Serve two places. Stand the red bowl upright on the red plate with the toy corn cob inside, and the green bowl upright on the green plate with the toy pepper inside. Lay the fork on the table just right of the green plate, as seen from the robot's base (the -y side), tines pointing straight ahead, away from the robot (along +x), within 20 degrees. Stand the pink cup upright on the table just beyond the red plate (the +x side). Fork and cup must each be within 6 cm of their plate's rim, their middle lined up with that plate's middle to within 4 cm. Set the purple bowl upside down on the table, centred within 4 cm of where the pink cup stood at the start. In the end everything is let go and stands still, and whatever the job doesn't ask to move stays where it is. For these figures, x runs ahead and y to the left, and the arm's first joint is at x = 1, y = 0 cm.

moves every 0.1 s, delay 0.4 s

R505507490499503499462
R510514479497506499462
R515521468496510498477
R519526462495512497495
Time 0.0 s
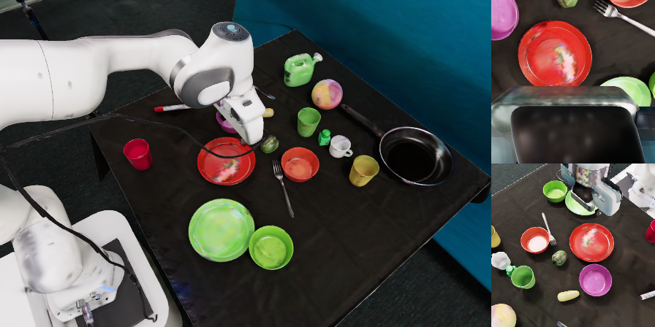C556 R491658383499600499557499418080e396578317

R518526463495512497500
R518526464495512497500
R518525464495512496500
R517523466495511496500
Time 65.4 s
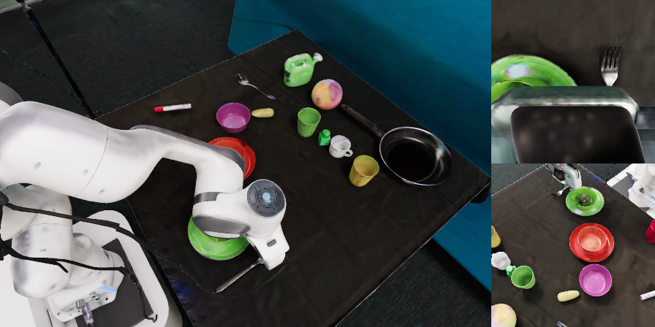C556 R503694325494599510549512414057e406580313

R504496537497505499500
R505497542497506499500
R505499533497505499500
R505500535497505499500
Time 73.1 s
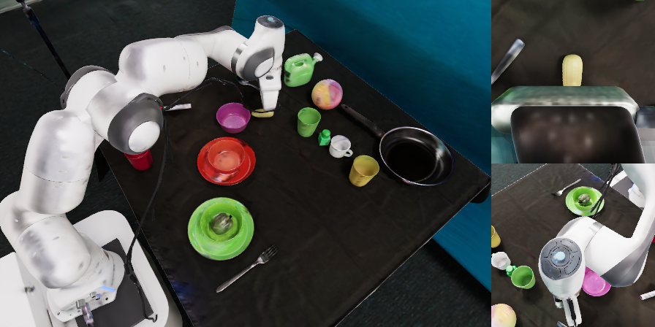C556 R515691443500600500510500401057e434611359

R500537500
R500547501
R501537501
R500531500
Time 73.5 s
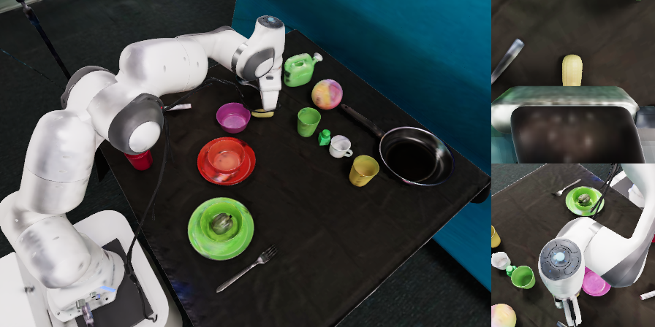C556 R515692443499600499510499401057e435612359

R499523499
R499519499
R499519499
R498513499502500498460
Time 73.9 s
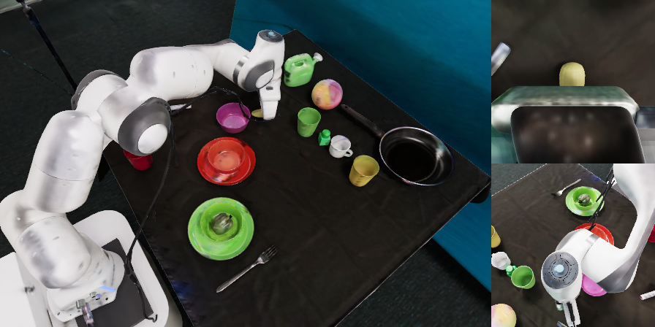C556 R516704443498600498510498401057e437616361

R498507498502500498460
R498493498502500499460
R497480498501500499472
R497466498501500499472
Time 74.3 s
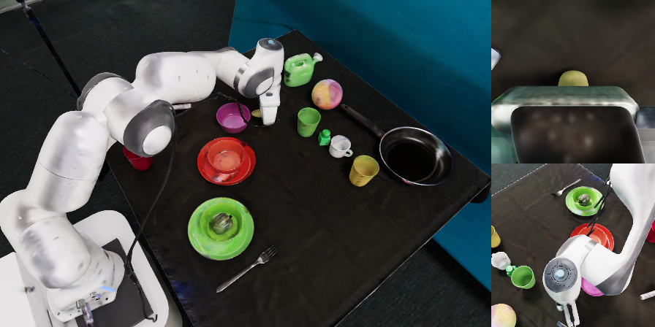C556 R516711443499600498510498401043e438619363

R497454497501500499472
R496453496
R496456495
R495471495
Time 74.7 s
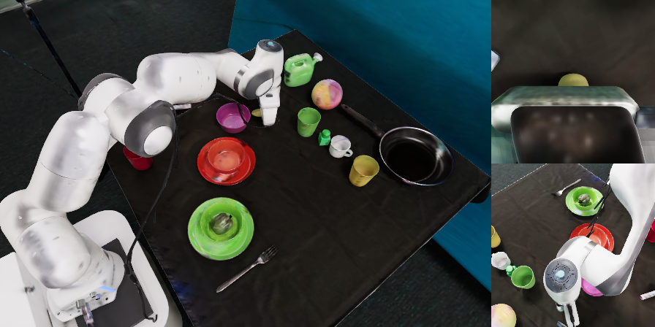C556 R516710444499600499510499401029e438619363

R496485495
R496495495
R496499496
R496499496
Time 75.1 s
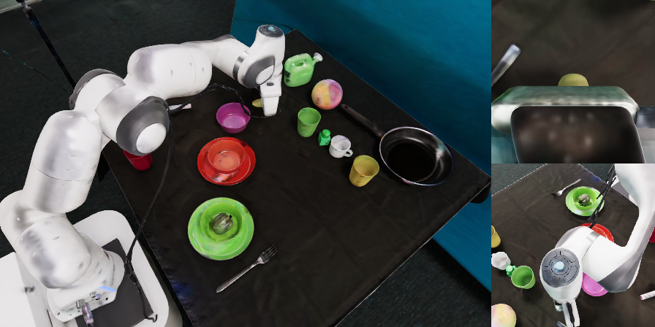C556 R516698444500600500510500401029e436615361

R496499496
R496499496
R496499496
R496499496
R496499496
R497498496
R498497497
R498497498
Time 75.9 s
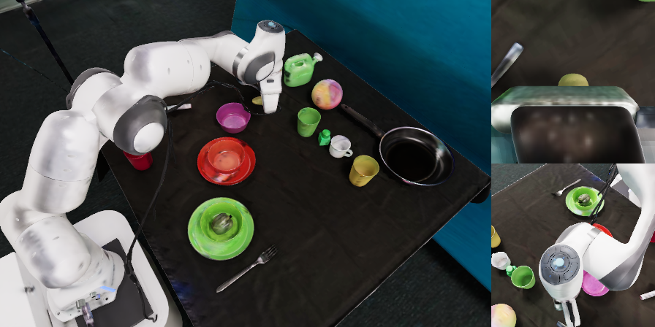C556 R516696444500600500510500401029e435613360

R498497498
R498497498
R499497498
R499497499
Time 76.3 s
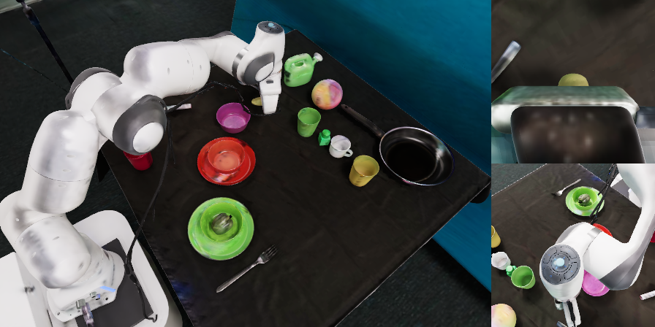C556 R516696443500600499510499401029e435613360

R499497499
R499497499
R499497499
R499497499
R499498499
R499499499
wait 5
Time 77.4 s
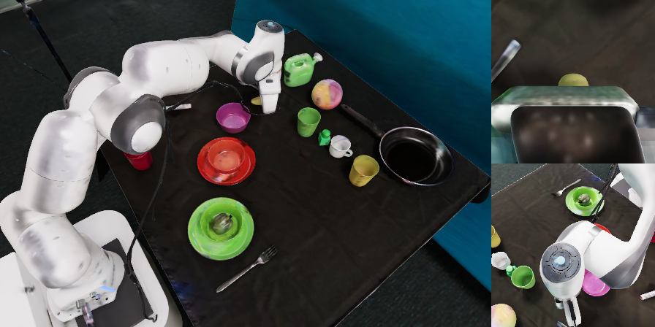C556 R515695443500600499510499401029e435612360

hold
hold
hold
hold
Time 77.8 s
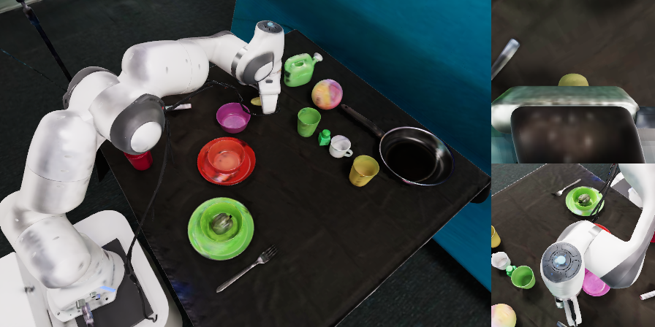C556 R515695443500600499510499401029e435612360

R497487495
R494473490
R487468478
R480467467
R474471459
R478481466
